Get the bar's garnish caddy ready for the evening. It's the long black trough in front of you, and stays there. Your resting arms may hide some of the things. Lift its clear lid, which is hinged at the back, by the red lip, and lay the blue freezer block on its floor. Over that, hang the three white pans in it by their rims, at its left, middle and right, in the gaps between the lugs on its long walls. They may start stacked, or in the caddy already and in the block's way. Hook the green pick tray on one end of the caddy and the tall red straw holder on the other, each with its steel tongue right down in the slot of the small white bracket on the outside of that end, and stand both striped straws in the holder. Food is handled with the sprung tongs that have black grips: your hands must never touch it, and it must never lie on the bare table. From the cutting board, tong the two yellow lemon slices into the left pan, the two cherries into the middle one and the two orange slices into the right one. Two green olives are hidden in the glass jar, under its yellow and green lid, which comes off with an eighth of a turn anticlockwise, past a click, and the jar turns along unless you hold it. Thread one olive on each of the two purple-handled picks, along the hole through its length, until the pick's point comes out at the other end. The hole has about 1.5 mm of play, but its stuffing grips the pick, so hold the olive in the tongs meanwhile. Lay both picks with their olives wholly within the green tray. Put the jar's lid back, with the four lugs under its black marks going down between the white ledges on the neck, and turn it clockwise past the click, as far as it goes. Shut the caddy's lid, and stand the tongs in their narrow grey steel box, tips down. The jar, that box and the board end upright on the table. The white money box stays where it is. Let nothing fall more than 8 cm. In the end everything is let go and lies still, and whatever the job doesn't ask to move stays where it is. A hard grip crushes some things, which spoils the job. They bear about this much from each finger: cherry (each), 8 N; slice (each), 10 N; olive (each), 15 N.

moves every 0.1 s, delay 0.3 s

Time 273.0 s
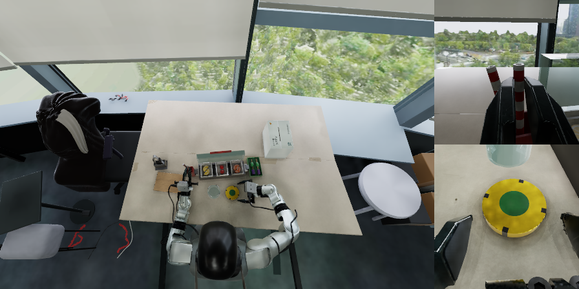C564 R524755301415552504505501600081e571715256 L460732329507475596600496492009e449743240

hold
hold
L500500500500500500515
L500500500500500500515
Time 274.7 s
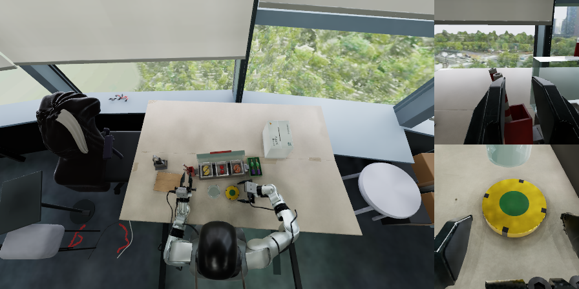C564 R524755301415552504505501600081e571715256 L460729320508475596600497491030e446741231

L521498486490517504512
L520502486489518504500
L519506486489518504500
L519508486489518503500
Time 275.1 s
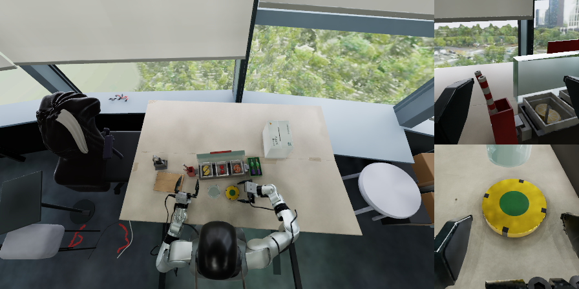C564 R524755301415552504505501600081e571715256 L464727313523482596597501477079e440737225

L519511486489517503500
L519513485488518504500
L518519486488518504500
L518523487489518505500
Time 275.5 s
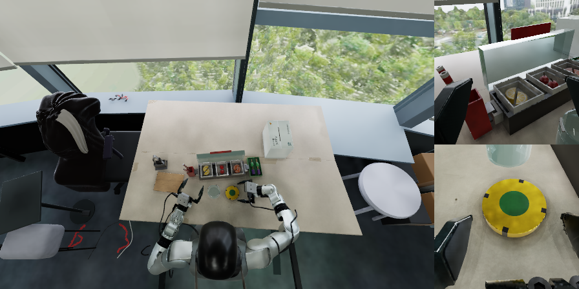C564 R524755301415552504505501600081e571715256 L472729308545495589589503455081e433732224

L517529489489516505500
L515532490490514506500
L511528492492511505500
L508525494494509504500
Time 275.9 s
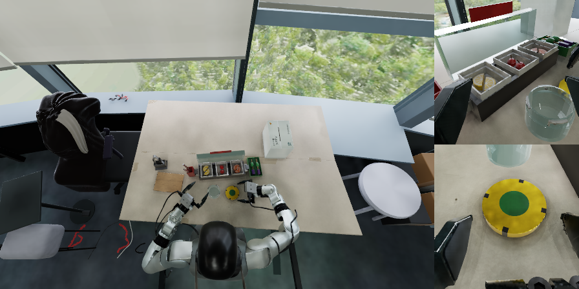C564 R524755301415552504505501600081e571715256 L479734303564508576576502435081e430729226

L505521496495507504500
L504518497496505503500
L503515497497504503500
L501512498497502502500
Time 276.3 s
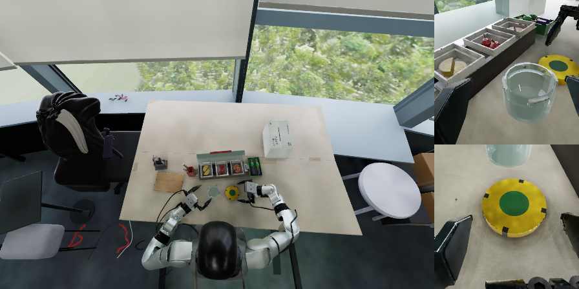C564 R524755301415552504505501600081e571715256 L484743300574518565566500425081e429729229

L501510499498502502500
L501509499498502501500
L501510499498502501500
L500510499498502501500
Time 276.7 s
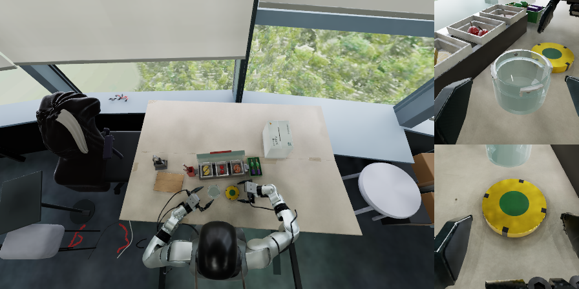C564 R524755301415552504505501600081e571715256 L486747299577522560561499421081e429729231

L499506500
L498503500
L498501500
L497501501
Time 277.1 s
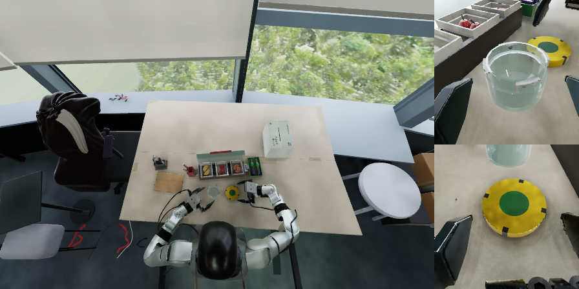C564 R524755301415552504505501600081e571715256 L487750298579524557559499419081e430730232

L497501501
L497501501
L497500501
L498500501
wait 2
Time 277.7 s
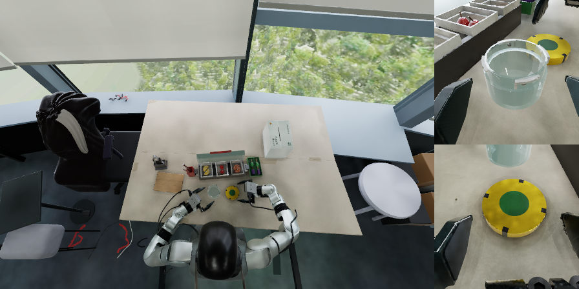C564 R524755301415552504505501600081e571715256 L487751298579524556558499419081e430730232

hold
R499500500 L500502500499499500500
R498501500500499500500 L501503500499498500500
R493505500 L506506503
R489509500 L510510505
R487512500 L514513508
R486514501 L514516509
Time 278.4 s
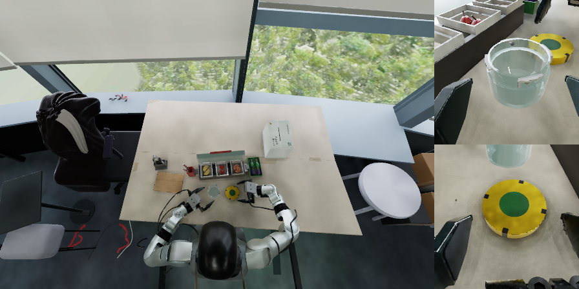C564 R523755301414551503505502600081e571715256 L487751299578524558560498420081e430731232

R488513501 L513514508
R490511500 L511513507
R494508500 L508509504
R495506500 L507506503
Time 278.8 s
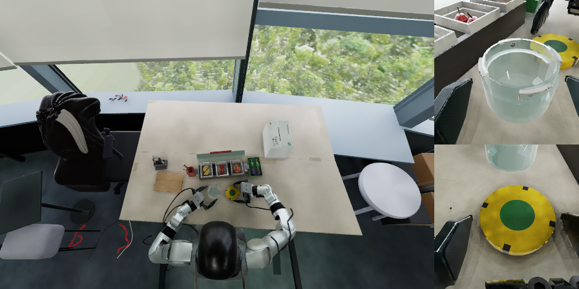C564 R518759301414551502504502600081e568717258 L491755302578524558560498420081e434734235

R497504500 L505503501
R498503500 L504501501
R499502500501500499481 L503500500501501500475
R499501500501500500481 L503499500501501500475
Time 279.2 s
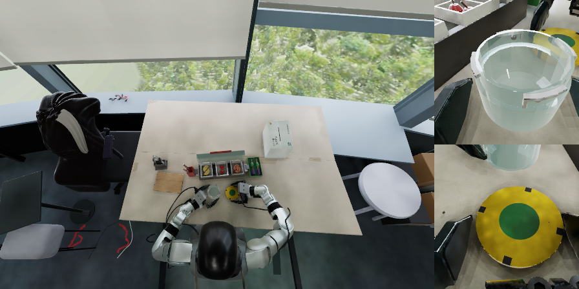C564 R516761301414551503504502600081e567719258 L493758303578525558560497420081e436736237

R500501499500499500489 L503499500501501500486
R500501499500499500490 L503499500501500500488
R500501499500499500490 L503499500501500500488
L502499500500500500488
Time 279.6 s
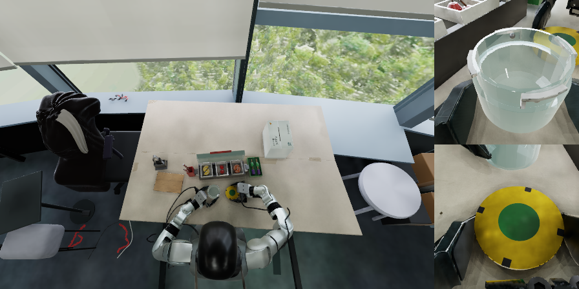C564 R515761301414551503505501600073e567719259 L493758303578525558560498420068e436736237

R500488500
R500476500
R498477499
R497485500
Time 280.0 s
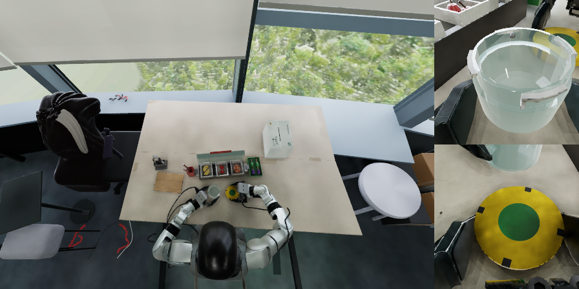C564 R516761301414552503504501600073e567719259 L494758303578525558560498420068e436736237

R494479501500499502490
R493466502501498501490
R484459501500493501490
R478460498499490501490
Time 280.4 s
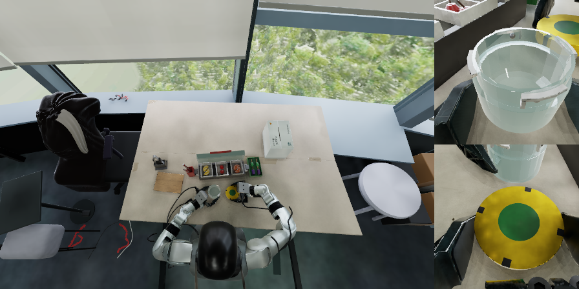C564 R515756300415553501502502600073e569716259 L494758303578525558560498420068e436736237

R481471498499491501490
R477482495498489501490
R470489495498485500490
R469496497499484499490
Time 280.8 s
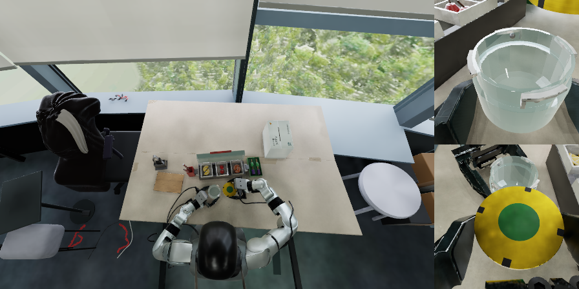C564 R511744302416554495495500600073e568711263 L494758303578525558560498420068e436736237

R476503499500486498490
R481506500500489498490
R489503501501493499490
R493504502501496500490
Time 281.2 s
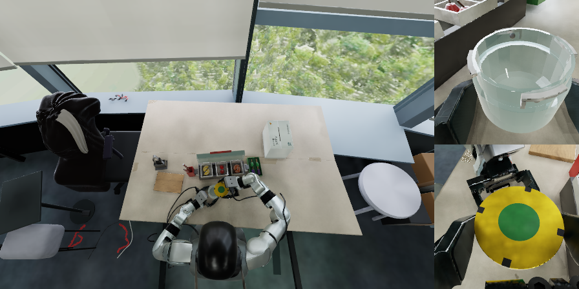C564 R500740300418553479476502597073e562710270 L494758303578525558560498420068e436736237

R494505502501496502490
R492505501501496502490
R494504502501496502490
R494503502501497501490
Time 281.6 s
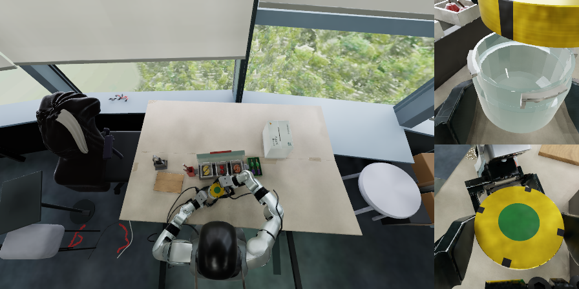C564 R495743300421554472468503595073e556712273 L494758303578526558560498420068e436736237

R494503502501497501490
R494503502501497501490
R495502502501497502490
R497500502
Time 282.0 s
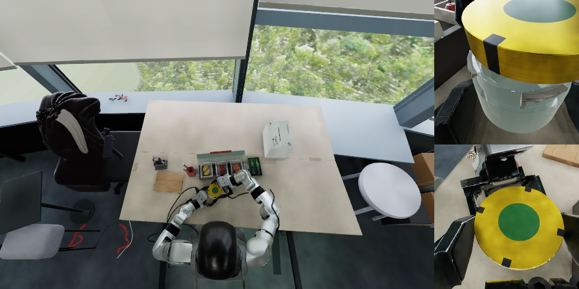C564 R493745300421553468464502593073e552713275 L494758303578526558560498420068e436736237

R499498501
R499497501
R499497500
R499497500
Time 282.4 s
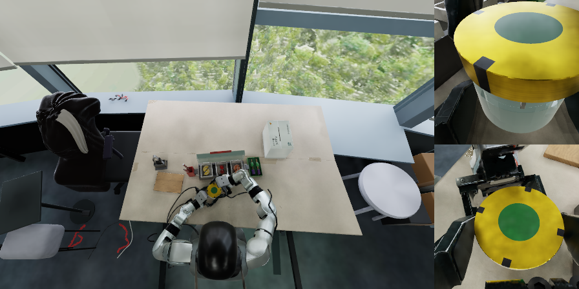C564 R492747301421552467462502593073e550714275 L494758303578526558560498420068e436736237

hold
hold
hold
hold
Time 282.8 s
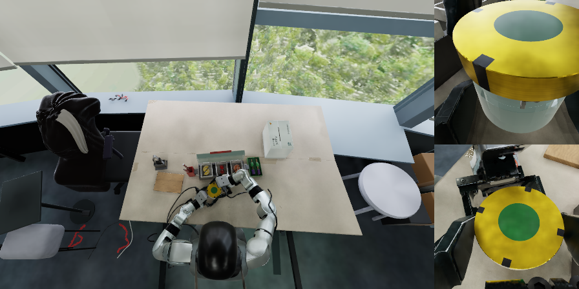C564 R492747301421552467461501592073e550714275 L494758303578525558560498420068e436736237

hold
R501502502500501500490
R502505503500502500490
R502505503
R501505501
R501504499
R501504499
R501505499
R501507500
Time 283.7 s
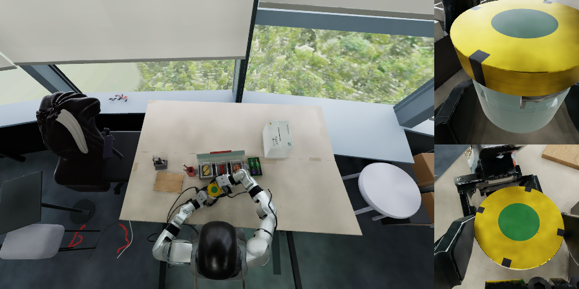C564 R492747301421552467462500592073e550714275 L494758303578525558560498420068e436736237

R501507500
R501507500
R501508500
R500510499
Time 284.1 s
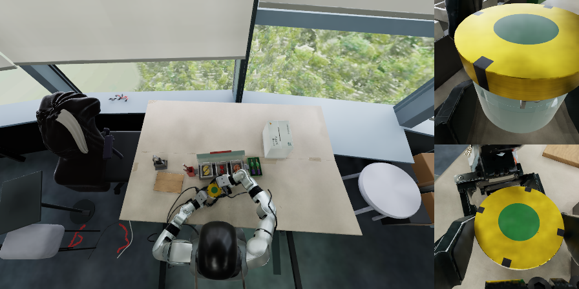C564 R492748301421552467462500593073e550715275 L494758303578525558560498420068e436736237

R501512499
R501510499
R501507499
R501505499
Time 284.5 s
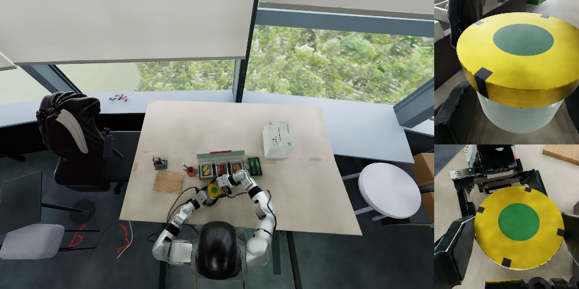C564 R492749301421551468462500593073e549716275 L494758303578525558560498420068e436736237

R501504499
R501504499
R501504499
R501503499
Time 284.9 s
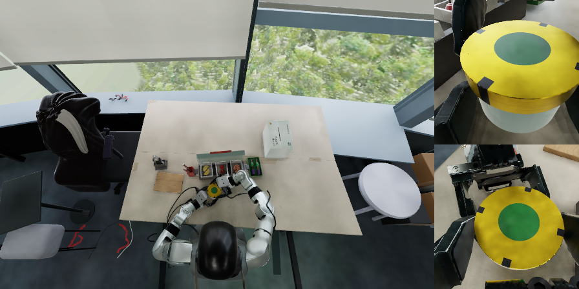C564 R492751301421551468462500593073e548716275 L494758303578525558560498420068e436736237

R501503499
R501503499
R501503499
R501502499
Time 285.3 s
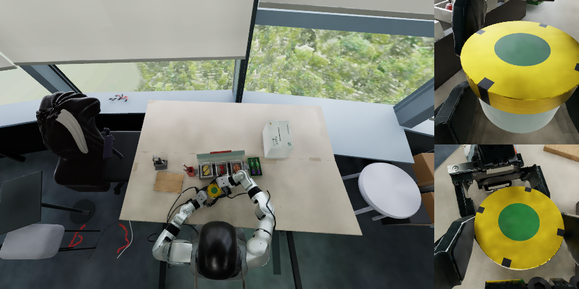C564 R492751301421551468462500593073e549716275 L494758303578526558560498420068e436736237

R501502499
R501502499
R501502499
R501502499
R501502499
R501502499
R501502499
R501502499
R501502500499507499490
R500502500499513499490
R500501500499517499490
R500501500499518499490
R499501500499518500490
R500501501499518500490
R500501501499518499490
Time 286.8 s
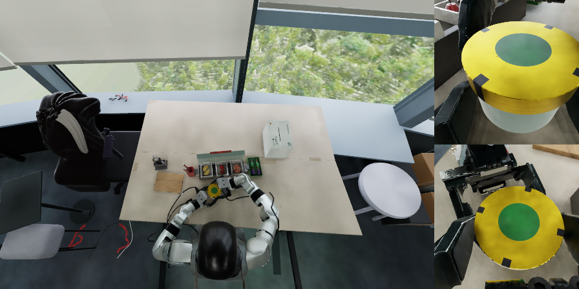C564 R492751301417551479476500597073e554717272 L494758303578526558560498420068e436736237

R500501500499518499490
R500501500499519499490
R501501501499519499490
R501501501499519499490
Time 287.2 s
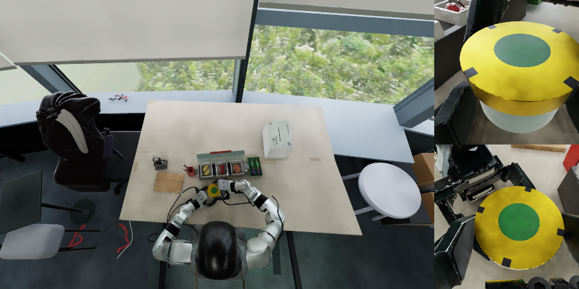C564 R491751302414551498498500600073e559718268 L494758303578526558560498420068e436736237

R501501501499518499490
R501501501499518499490
R502501501499518499490
R502501501499518499490
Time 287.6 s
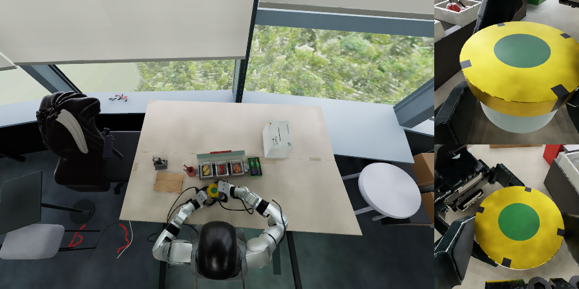C564 R491751302416551517520500598073e562720264 L494758303577526558560498420068e436736237

R502501501499518499490
R502500501499518499490e493517489
R502501500499518499490e490518489
R503501500500512499490
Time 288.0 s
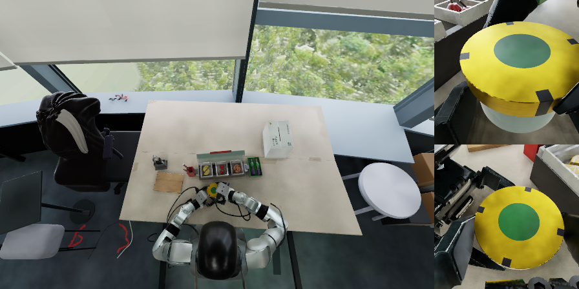C564 R491751303421551535541500591073e562723261 L494758304577526558561498421068e436736237

R503501500500506499490
hold
hold
hold
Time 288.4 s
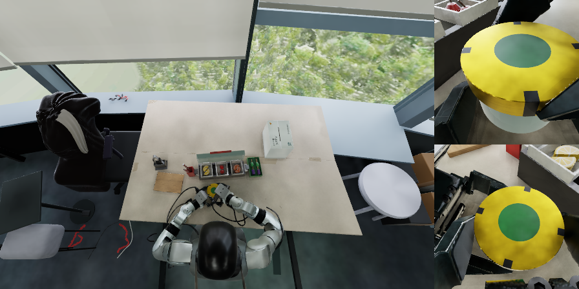C564 R491751303429552548556500583073e560727258 L494758303578526558560498420068e436736237

R501500500499501500514 L500500500500500500514
R501500501499501500510 L500500500500500500514
R499498501500500501507 L499501500500500501510
R498496501
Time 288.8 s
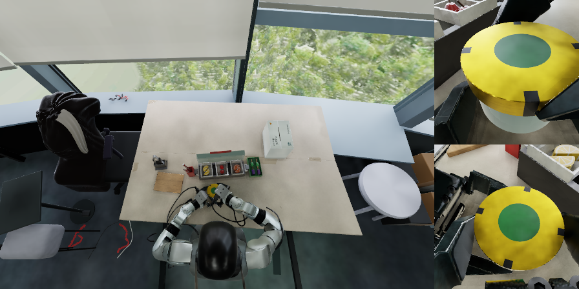C564 R492751303430552548557500582074e560728258 L494758303578525558560498420069e436736237

R498496501 L499502500
R499497501 L498502500
R504490497 L489495492
R510483493 L480488484
R514480489 L475481480
R514480489 L475477480
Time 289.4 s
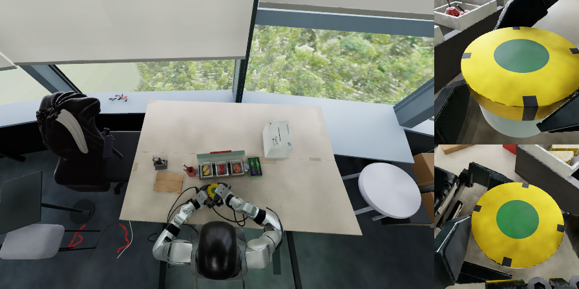C564 R492751303431553549558501582081e560727257 L494757303578525558560499420081e436736237

R513475497500502500500 L484482489
R512471505501503500500 L494489497
R509470517501506500500 L499495501
R506471526501508500500
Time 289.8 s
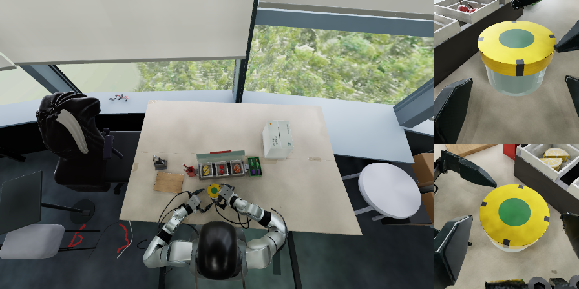C564 R497745300430552549558501582081e563725257 L485753296577527558560499420081e430730230

R504475530499509500500
R504478531499511499460
R505479533499512498460
R505480533499512498460
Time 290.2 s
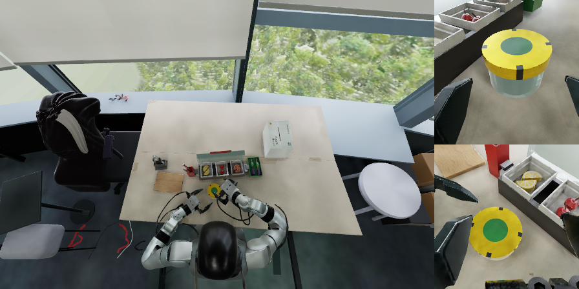C564 R499734306433551555563499578081e563721262 L485751296577525558560499420081e429728229

R506481535498513497460
R505482536498513496465
R505482536498513496482
R505484536498514496500
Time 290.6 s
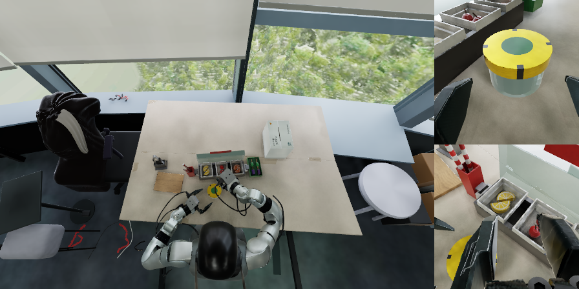C564 R500725317442551563573498569027e558716270 L484751296577525558560499420081e429728229

R506483536498514496500
R506483535499514495500
R507489539500514497500
R508495543501514499500
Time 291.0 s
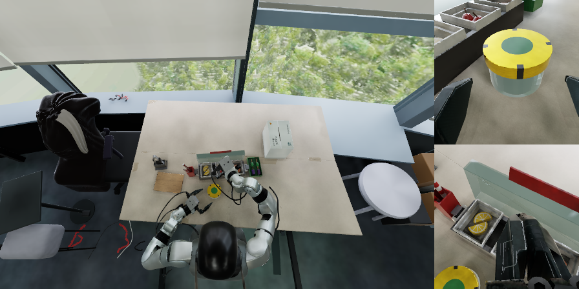C564 R500718330453554570582496557000e551708277 L484751296577525558560499420081e429728229

R507497539502512500500
R507503538505510503500
R506509538506508505500
R505510537507507506500
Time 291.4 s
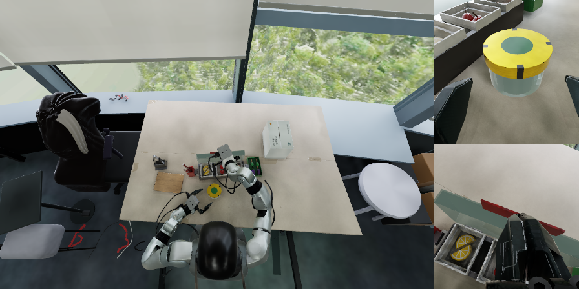C564 R501715342465556575589495545000e544701281 L484751296577525558560499420081e429728229

R505513534506506503500
R505511532506504502500
R505511523505502500500
R507512515504502498500
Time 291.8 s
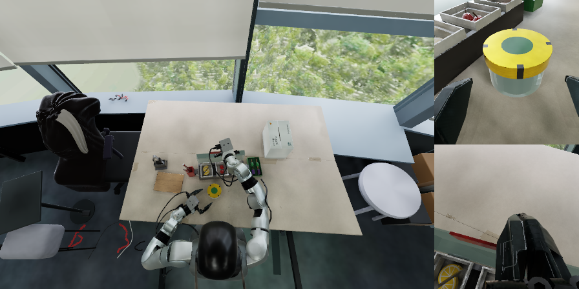C564 R502721354468551580593501537000e539701282 L484751296577525558560499420081e429728229

R505505507503501498500
R503500504502500497500
R504496495502500497500
R505495488502501497500
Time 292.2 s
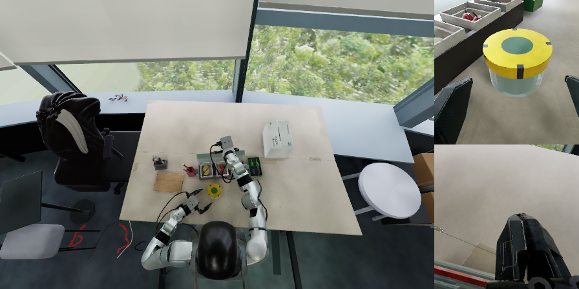C564 R502726360469548582594502535000e534701283 L484751296577525558560499420081e429728229

R502494475
R502495467
R502496461
R502497459
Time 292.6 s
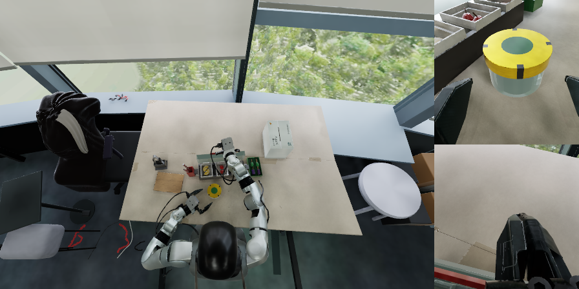C564 R504726358470546584594500533000e538705282 L484751296577525558560499420081e429728229

R500494470
R501495471
R504501469
R504502473
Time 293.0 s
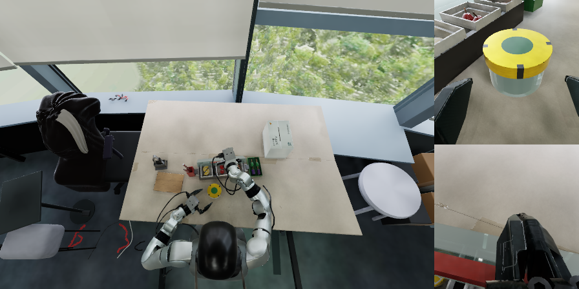C564 R505728345470548582594500534000e547713277 L484751296577525558560499420081e429728229

R503504475
R504510473
R504509478
R502509481
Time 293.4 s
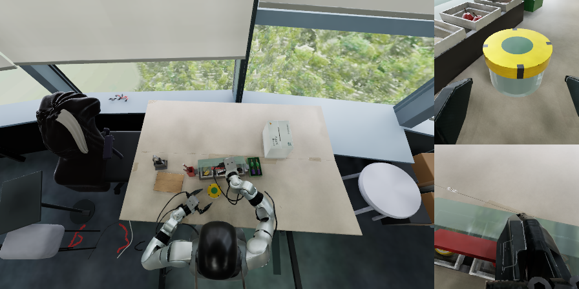C564 R506730335470548582594501534000e551719272 L484751296577525558560499420081e429728229

R503514483e505515483
R504517483e505516481
R503506492503500499500
R501504496503499500500
